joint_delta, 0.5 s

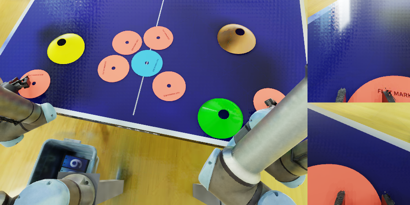R joints 52 -50 158 -244 -108 -160, 349 -512 14, 35 -67 -66, -90 -44 -3, 45. L joints 120 -47 132 -229 -104 -171, 475 653 9, 79 16 -59, 23 -97 4, 45. Camera 79 -2 756, 37 4 -93, 4 -100 -2

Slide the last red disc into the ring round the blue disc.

R513492491510550451499 L466501545447521479501
